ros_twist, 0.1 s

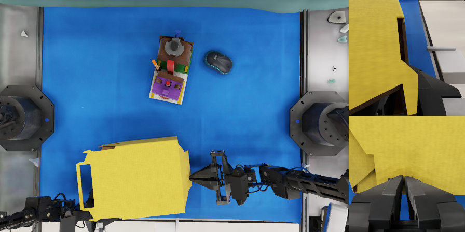R -170 -68 55, -13 96 -25, 99 14 1, 0. L -267 133 64, 0 -100 -7, -100 0 0, 3. Camera 3 -3 722, 2 0 -100, 2 -100 0

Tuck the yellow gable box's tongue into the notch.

right_twist: {linear: {x: -0.004, y: 0.058, z: -0.001}, angular: {x: 0.20, y: 0.03, z: -0.01}}
right_gripper: {position: 0.001}
left_twist: {linear: {x: 0.000, y: 0.000, z: 0.000}, angular: {x: 0.00, y: 0.00, z: 0.00}}
left_gripper: {position: 0.000}
